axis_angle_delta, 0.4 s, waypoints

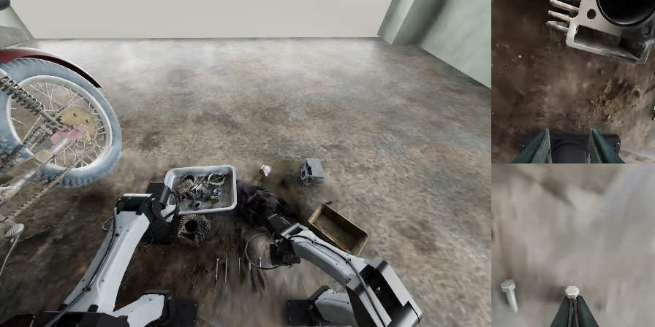R 160 -149 18, 0 2 -100, 0 -100 -2, 4. L 184 248 161, -1 0 -100, 0 -100 0, 26. Camera -46 -13 825, 66 0 -75, 0 -100 0

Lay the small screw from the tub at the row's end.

right position: -0.2 -0.2 -0.4; rotation: -0.65 0.76 0.00 1.4; gripper: 0.0
left position: 0.0 -0.1 0.0; rotation: -0.96 -0.23 -0.16 0.5; gripper: 2.8
